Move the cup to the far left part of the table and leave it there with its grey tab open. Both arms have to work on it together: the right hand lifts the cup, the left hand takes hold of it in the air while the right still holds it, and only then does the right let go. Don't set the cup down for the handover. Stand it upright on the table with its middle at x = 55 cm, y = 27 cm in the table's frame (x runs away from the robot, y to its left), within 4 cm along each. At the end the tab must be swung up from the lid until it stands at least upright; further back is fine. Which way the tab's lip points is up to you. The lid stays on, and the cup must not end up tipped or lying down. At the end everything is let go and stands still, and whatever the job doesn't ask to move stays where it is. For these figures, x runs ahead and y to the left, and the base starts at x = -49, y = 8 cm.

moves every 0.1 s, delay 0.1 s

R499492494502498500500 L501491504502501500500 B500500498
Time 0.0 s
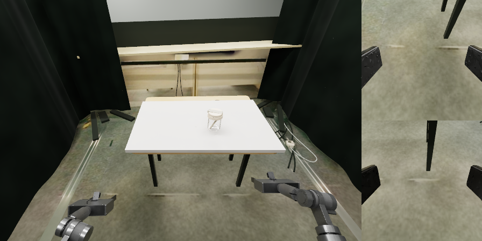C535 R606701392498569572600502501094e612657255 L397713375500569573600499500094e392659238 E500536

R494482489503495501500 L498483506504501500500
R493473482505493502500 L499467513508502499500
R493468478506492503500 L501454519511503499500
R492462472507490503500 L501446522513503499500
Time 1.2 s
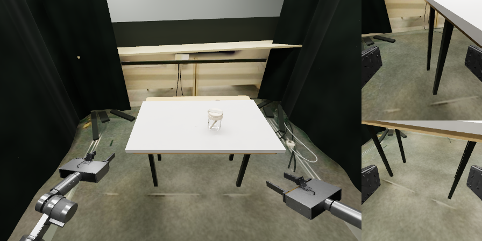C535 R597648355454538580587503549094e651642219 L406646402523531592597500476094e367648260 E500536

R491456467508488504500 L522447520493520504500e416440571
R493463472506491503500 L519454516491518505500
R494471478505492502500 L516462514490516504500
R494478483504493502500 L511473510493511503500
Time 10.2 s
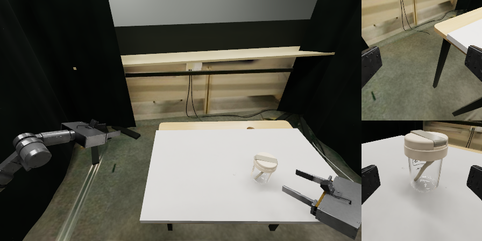C535 R594630341439526575577499563094e662631209 L416625409546546576585501448094e340620289 E500536

hold
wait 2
R495504507
R490508515
R482513527
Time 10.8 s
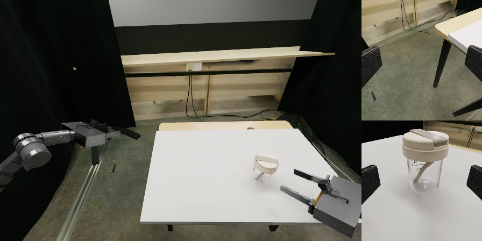C535 R591633346439526575577499563094e659636215 L416625409546546576585501448094e340620289 E500536

R475517536
R474513535
R476509530
R482506522
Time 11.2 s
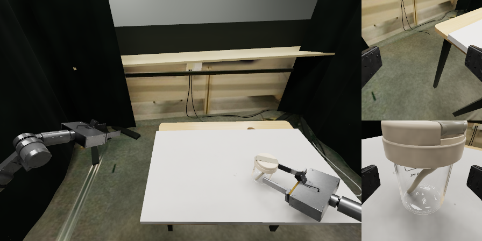C535 R581638359439526575577499563094e652644227 L416625409546546576585501448094e340620289 E500536

R486504516
R493502509
R498500503
hold
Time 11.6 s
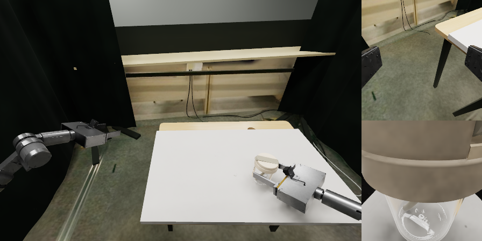C535 R578639362439526575577499563094e648646232 L416625409546546576585501448094e340620289 E500536

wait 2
R500500500500501500494
R500500500500501500494
R500500500500500500488
R500500500500500500488
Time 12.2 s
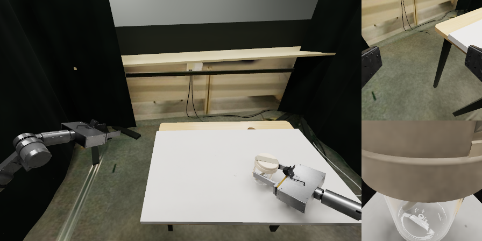C535 R578639362439526575578499563083e648646232 L416625409546546576585501448094e340620289 E500536

R500500500500500500488
R500501500500500500488
R500500500500500500488
R500500500500500500488
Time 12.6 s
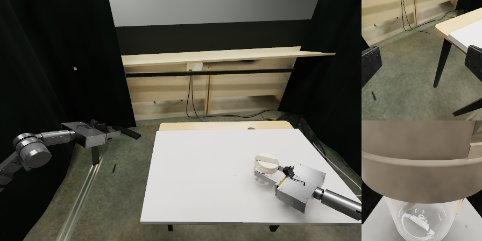C535 R578639362439526575578499563071e648646232 L416625409546546576585501448094e340620289 E500536

R500500500500500500494
R500500500500500500494
R497491502500500500494 L511499498500504499500
R494482504500500500504 L522498496501507498500
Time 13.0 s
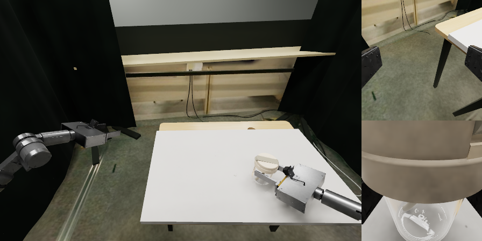C535 R577638362439527575577500563071e648646237 L419625409549546574583500445094e340619290 E500536

R482469512500495500500 L534496494502511497500
R473458519500491500500 L542497492502513496500
R463470527501483500500 L550495490502516495500
R457487531501476500500 L557494489503518495500
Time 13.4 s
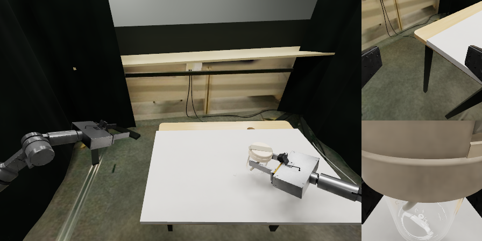C535 R567626369429527565568499573071e646645255 L435624406564542565572499431094e341617294 E500536

R454493531500473501500 L560493489503519494500
R453492531501473501500 L561493489502519494500
R453492531500473501500 L560492489502518494500
R452491530500473501500 L561492488503519494500
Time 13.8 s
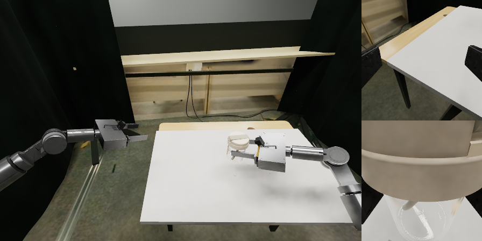C535 R546626384408527528529500596071e633636291 L463622400584532543546498411094e351613305 E500536

R458491527500476501500 L561493488502519494500
R463491524500479501500 L561492488501519494500
R473493517500485500500 L561492487502519493500
R480494511500490500500 L561491487502518493500
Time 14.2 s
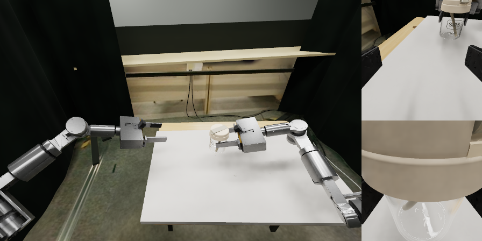C535 R533624392404527504504500600071e621624312 L485619396594525522523499403094e368613314 E500536

R490496505501495500500 L551493489501515495500
R497497501 L541493491501513496500
L532495493501510497500
L526495495501508497500
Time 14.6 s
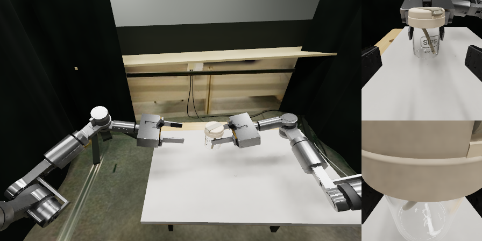C535 R531624393404527500500500600071e616618318 L503618393598519504504500400094e387612321 E500536

Re494501500 L515497497501505498500
Re494501500 L505498499
hold
hold
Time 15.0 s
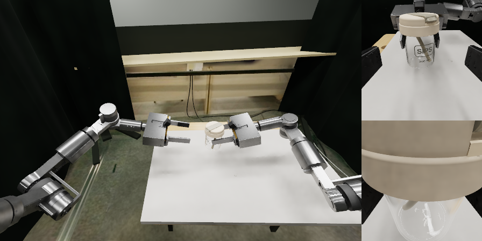C535 R531624393404527500500500600071e615619318 L507617392598517499499501400094e393609324 E500536

hold
hold
hold
hold
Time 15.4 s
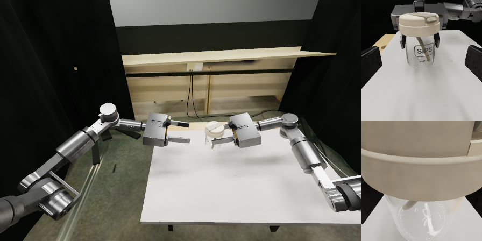C535 R531624393404527500500500600071e615619318 L507617392598517499499501400094e393609324 E500536

hold
L506506500
L512513501
L524525502
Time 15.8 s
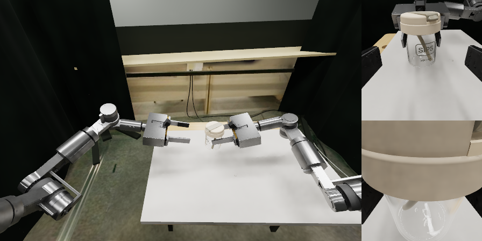C535 R531624393404527500500500600071e615619318 L509619392598518499499502400094e397609324 E500536

L535534503
L540527501
L541517500
L538510500
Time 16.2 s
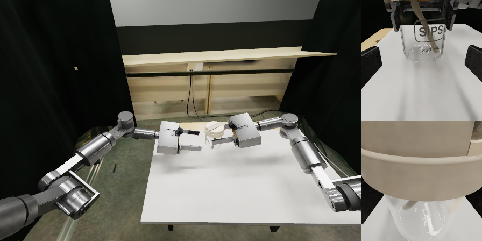C535 R531624393404527500500500600071e615619318 L524631393598518499499502400094e411607325 E500536

L535505499
L527502499e524482504
L521501499e520481504
L510502500
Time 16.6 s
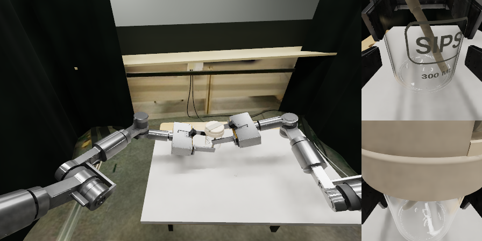C535 R531624393404527500500500600071e615618318 L536633393598518499499501400094e423599326 E500536

L503499500
hold
hold
L500500500500499500494e496508498
L500500500500499500494e496508498
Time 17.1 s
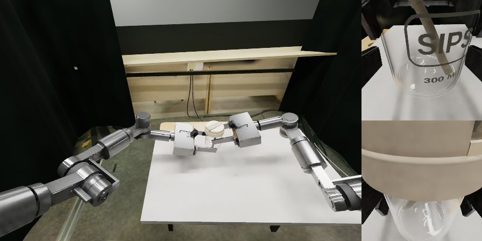C535 R531623393404527500500500600071e615618318 L537632393599517499499501400090e424598327 E500536

L500503499500500500489e501501499
L501500500500500500489e503499500
L501499500500500500489
L500500499500500500489
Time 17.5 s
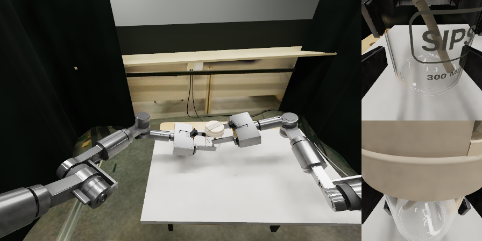C535 R531623393404527500500500600071e615618318 L536632394598518500499501400077e424598327 E500536

L500500500500500500489
L500501500500500500489
L500500500500500500489
L500501500500500500494
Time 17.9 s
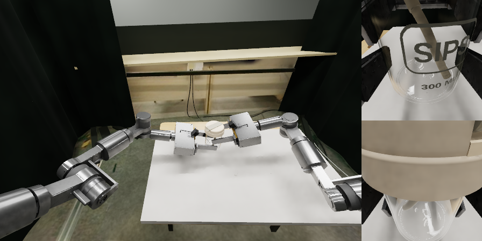C535 R531623393404527500500500600071e615618318 L537632393599517499499501400071e424599326 E500536

L500501500500500500494
L500500500500500500494
L500500500500500500504
hold
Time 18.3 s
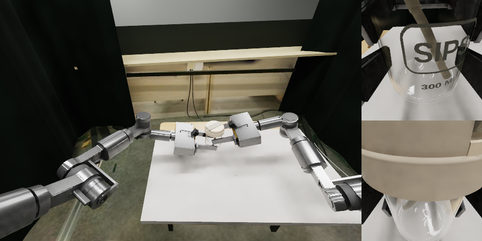C535 R531623393404527500500500600071e615618318 L537632393599517499499501400071e424599326 E500536

hold
R500501500500500500523
R500501500500500500523
R500501500500500500510
hold
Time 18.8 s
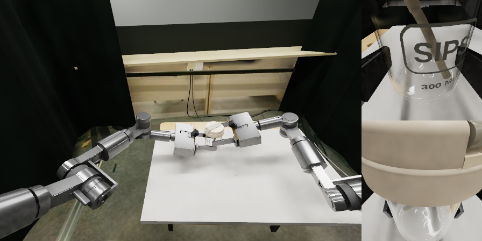C535 R531623393404527500500500600094e615618318 L537633393598518499499501400071e422600326 E500536

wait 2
L492500500500499500500
L483500500500497500500
R494501502499504500500 L465505502500494501500
R489503504499508500500 L453505502500492501500
